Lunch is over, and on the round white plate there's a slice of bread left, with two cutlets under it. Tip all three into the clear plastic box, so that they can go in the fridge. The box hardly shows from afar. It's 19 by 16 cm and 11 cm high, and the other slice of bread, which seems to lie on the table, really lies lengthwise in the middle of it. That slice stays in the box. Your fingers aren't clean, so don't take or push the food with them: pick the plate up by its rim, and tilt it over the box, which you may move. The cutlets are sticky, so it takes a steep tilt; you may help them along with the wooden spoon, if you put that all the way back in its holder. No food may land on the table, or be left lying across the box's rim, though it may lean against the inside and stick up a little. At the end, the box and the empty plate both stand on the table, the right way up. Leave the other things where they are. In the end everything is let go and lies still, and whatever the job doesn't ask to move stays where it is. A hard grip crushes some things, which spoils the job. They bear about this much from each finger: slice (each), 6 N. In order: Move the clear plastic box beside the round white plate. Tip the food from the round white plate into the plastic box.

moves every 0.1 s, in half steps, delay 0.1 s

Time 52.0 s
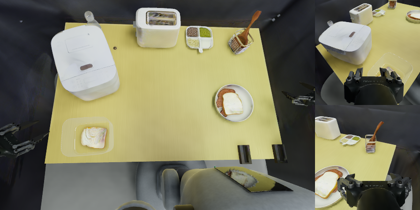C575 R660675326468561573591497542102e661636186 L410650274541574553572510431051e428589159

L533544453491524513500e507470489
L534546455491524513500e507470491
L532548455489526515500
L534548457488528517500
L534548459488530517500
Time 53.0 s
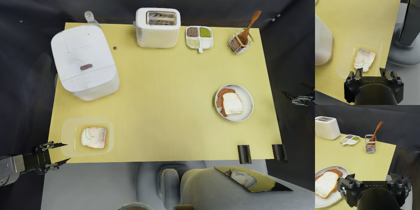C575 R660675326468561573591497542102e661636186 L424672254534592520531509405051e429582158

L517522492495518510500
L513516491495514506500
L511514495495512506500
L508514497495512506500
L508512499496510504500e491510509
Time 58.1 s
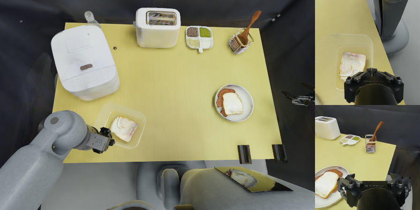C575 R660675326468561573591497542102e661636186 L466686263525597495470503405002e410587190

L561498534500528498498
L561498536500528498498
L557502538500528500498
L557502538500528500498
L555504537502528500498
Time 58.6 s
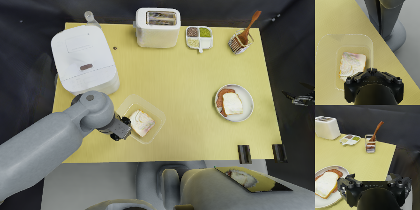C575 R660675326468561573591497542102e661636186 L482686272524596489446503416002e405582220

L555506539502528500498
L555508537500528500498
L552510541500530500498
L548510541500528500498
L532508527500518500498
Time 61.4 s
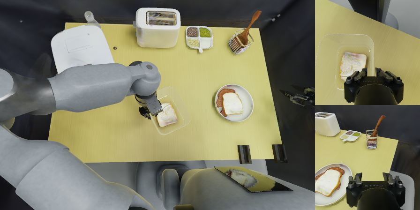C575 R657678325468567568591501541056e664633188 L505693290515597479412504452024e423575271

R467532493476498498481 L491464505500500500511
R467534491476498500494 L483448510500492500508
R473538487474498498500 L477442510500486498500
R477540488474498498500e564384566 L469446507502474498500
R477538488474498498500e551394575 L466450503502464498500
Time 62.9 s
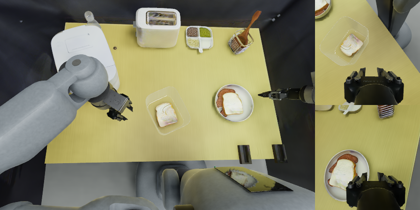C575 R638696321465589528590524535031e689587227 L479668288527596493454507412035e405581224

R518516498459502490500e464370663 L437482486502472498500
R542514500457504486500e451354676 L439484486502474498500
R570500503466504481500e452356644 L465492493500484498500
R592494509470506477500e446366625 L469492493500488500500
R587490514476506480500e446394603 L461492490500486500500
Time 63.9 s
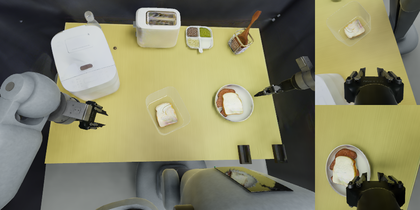C575 R637700321468595498592532524031e676565263 L458663283530595503482509402035e408591196

R506502501494500497500 L482498494500494500500
R504502500 L484498495e501478490
R502504500496500500500e473482530 L486500497500496500500e499470492
R500504498e464476539 L486500497498494500500
R506502501 L488498497
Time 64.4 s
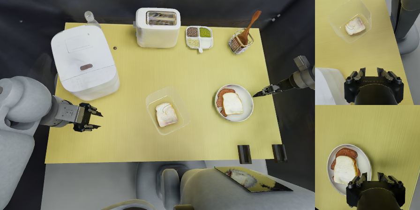C575 R636701320467594494592533523031e670561271 L454663281530595505486509401035e409588192

R506500501496500498500 L486500497500496500500
Re465480535 L492500497e501480492
Re463478535 Le500480498
R506500499
hold
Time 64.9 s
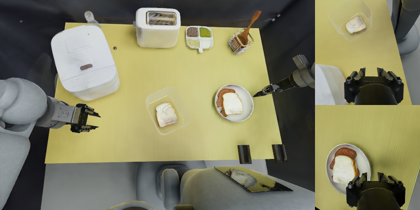C575 R637701320468595492592532523031e665557276 L452663281530595505488509401035e409586191

hold
hold
hold
hold
hold
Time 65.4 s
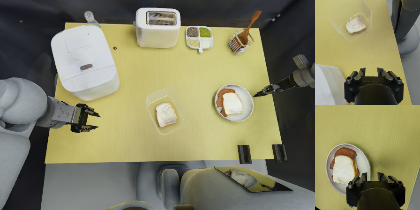C575 R637701320468595492592533522031e664557277 L453663281530595505488509401035e409586191

hold
hold
R493514491
R488526481
R488522479
R489522485e471498529
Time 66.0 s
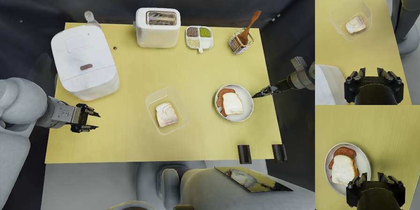C575 R636703319469595492592532523031e663558278 L452663281530595505488509401035e409586191

R489524493e464500537
R495528485
R497524490498500500493
R497518494500500500493
R494516497500500500495e484506517
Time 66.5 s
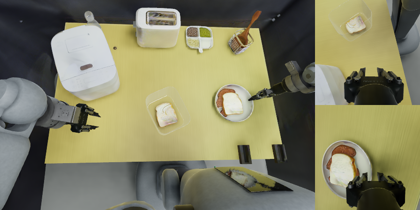C575 R634708318468595492592533522027e659559283 L452663281530595505488509401035e409586191

R492516495e480506518
R497516494498498500494
R499514494498500500494
R498510496500500500477
R498506498500500500480
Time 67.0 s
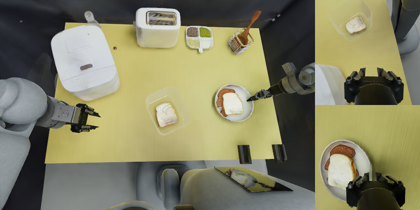C575 R633711318468594492592533522015e657561285 L452663281530595505488509401035e409586191

R498502496500500500490
R500504496498500500494
R500504496498500500494
R500504496500500500494
R500502496
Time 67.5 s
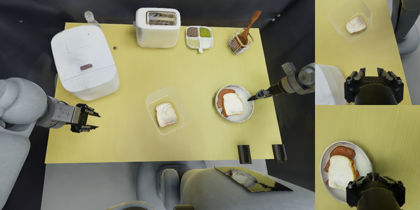C575 R633711318468594492592533522006e656561285 L452663281530595505488509401035e409586191

R500502496
R500502496
R500502496
R500502496
R500502496
R500502496
R500502496
R496492496498494498494
R494482495498490498494
R478466502500480498494
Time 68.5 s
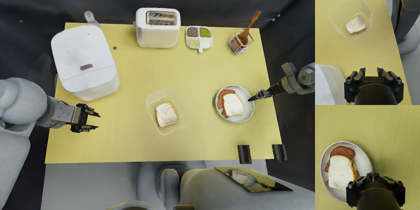C575 R633711317469595491591532525006e655560286 L452663281530595505488509401035e409586191

R463454507502472498494
R447448507502466498494
R443448505500462498494
R437450504500460500494
R437452506502460500494
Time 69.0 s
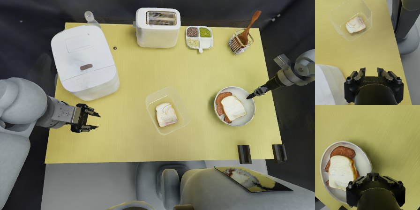C575 R624700318475596484582529550006e647551288 L452663281530595505488509401035e409586191

R437454506502460498494e432458518
R437454504502460498494e426458517
R440456502502460498494
R442458503502462500494
R436458502502460500494
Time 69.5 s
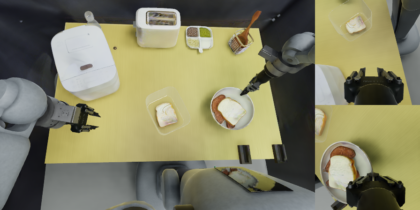C575 R610690320484596478559527576006e632541292 L452663281530595505488509401035e409586191

R438458502502460498494
R436458502502460500494
R436458502502460500494e474480496
R436460500504460498494e482484494
R430460499504462500494
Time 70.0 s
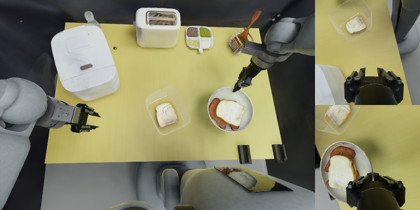C575 R596680321494597476529524593006e620535292 L452663281530595505488509401035e409586191

R430460497504462500494
R434462500504462500494e482488496
R436462498504462500494e496494496
R430464495506464503494
R430466493508464503494
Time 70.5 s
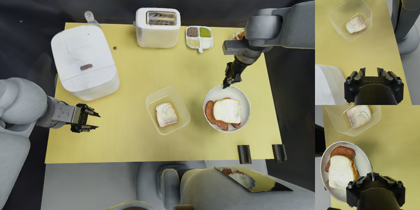C575 R580671322502598480496520598006e615532291 L452663281530595505488509401035e409586191

R432464494508462501494e490494497
R434466494510464501494e504500500
R427468491510468505494
R431470489510468505494
R432470494512466505494e500498498
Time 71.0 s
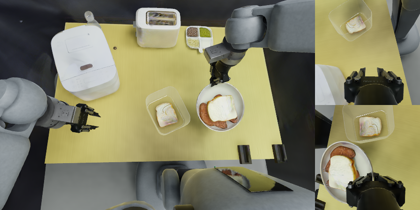C575 R563663321506599490465512593006e611529290 L452663281530595505488509401035e409586191

R432472494516468505494e514506503
R427474487513470509494
R429474483513470511494
R431472487515470511494e506500499
R433472488517472512494e516508503
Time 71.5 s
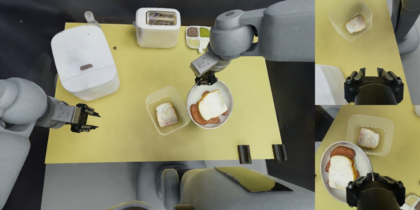C575 R545656320500600504440496580006e609528289 L452663281530595505488509401035e409586191

R429476483517474516494
R431478483517474516494
R433476484517474516494
R431474485518474520494e521516510
R431476483518476522494e529526515
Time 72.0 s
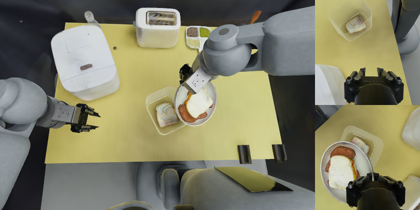C575 R528650318484597519425476561006e611528289 L452663281530595505488509401035e409586191

R432478479516478524494
R432478479518476526494
R433478482517478528494
R438480480515480528494e526534519
R463488484508488517494e519530516
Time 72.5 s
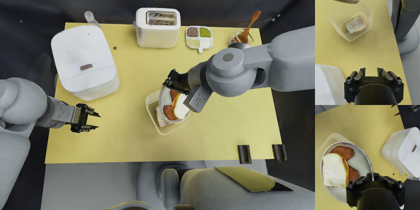C575 R510645314458586528423450539006e616533291 L452663281530595505488509401035e409586191

R469488489507490515494
R463484492510488519494
R463484492510488519494
R477492492505492511494
R482492496503494510494e513524511
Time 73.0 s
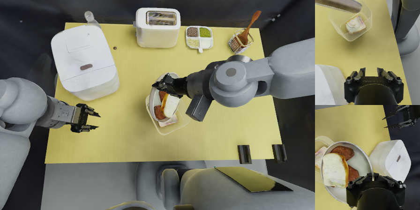C575 R501642312443577529428436527006e620539294 L452663281530595505488509401035e409586191

R480490498505496513494e515528511
R480490496503496512494
R482490494503494508494
R484488498505496509494
R484490498505496509494
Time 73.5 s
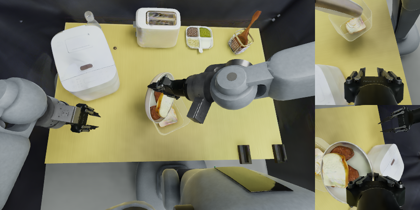C575 R497641311436571529432430522006e622543296 L452663281530595505488509401035e409586191

R484492498503496508494
R490494501503498506494e509518507
R496494502e508514505
R496494500
R496492502
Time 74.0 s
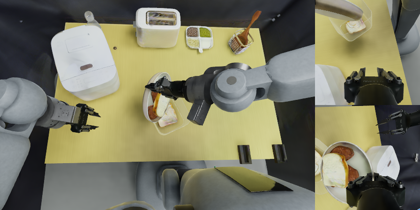C575 R495640310433568529435427519006e623546297 L452663281530595505488509401035e409586191

R496494504
R496494504
R496494502
R498496502
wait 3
R493492505503500510494
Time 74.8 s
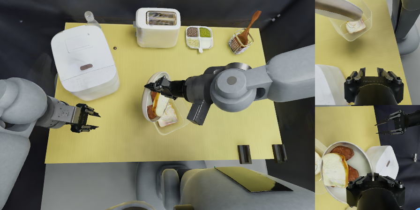C575 R495640310432567529435426519006e623546297 L452663281530595505488509401035e409586191

R487484511508500521494
R499488506508500525494
R508492497509500527494
R521494490509500529494
R530498483507498529494
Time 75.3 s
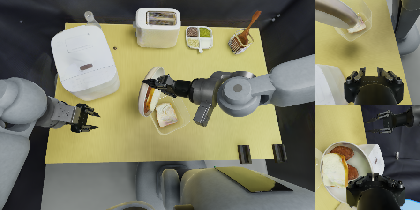C575 R494634312419548535453413511006e631554298 L452663281530595505488509401035e409586191

R540502480507500529494
R542502480509500529494
R542506476508500527494
R544508478508500527494
R548510476509500529495e559580475
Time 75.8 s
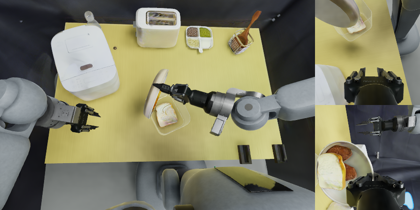C575 R503632309409520537479402500006e645569295 L452663281530595505488509401035e409586191

R550512479508502527495e557584469
R533516489500502516495
R525504490503500514495
R525492486506500517495
R527500489503500514495
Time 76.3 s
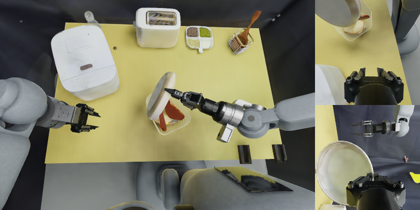C575 R512632305407498538499400493006e655583290 L452663281530595505488509401035e409586191

R519500490503500510495e524534478
R515484493503500510495e524530476
R513468493503500514495
R507474495503500510495
R501494494
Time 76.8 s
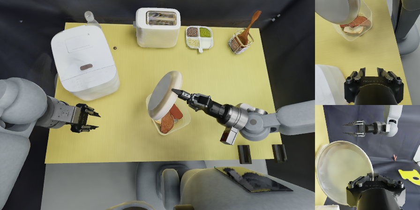C575 R517628303408487538510401489006e660588285 L452663281530595505488509401035e409586191

R498500496
R498500496
R498498496
R498498496
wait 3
R514496505497498492495
R529494513494496481495
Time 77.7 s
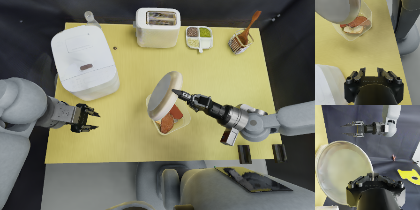C575 R517628303408487537509401490006e662587283 L452663281530595505488509401035e409586191

R550488525491498473495
R560488528489496467495e569414412
R565490530491496467495e566428402
R565494532493498467495
R563508530491498465495
